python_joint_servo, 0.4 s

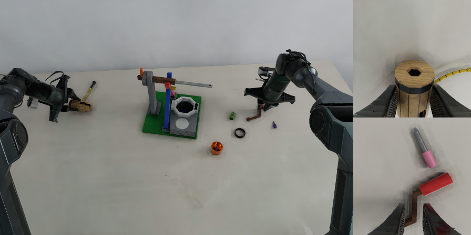R joints -1 139 -111 2 64 11, 493 -310 32, 8 3 -100, -23 -97 -5, 20. L joints 23 148 -119 -31 60 -41, 541 371 32, 31 -35 -89, 89 -23 40, 35. Camera -2 27 714, 56 -3 -83, -5 -100 0
right.servo_j([-0.018, 2.420, -1.935, 0.029, 1.119, 0.195])
right.gripper.move(0.020)
left.servo_j([0.406, 2.575, -2.081, -0.541, 1.049, -0.719])
left.gripper.move(0.035)

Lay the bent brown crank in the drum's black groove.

right.servo_j([-0.019, 2.444, -1.914, 0.031, 1.086, 0.190])
right.gripper.move(0.021)
left.servo_j([0.405, 2.576, -2.083, -0.539, 1.051, -0.720])
left.gripper.move(0.024)
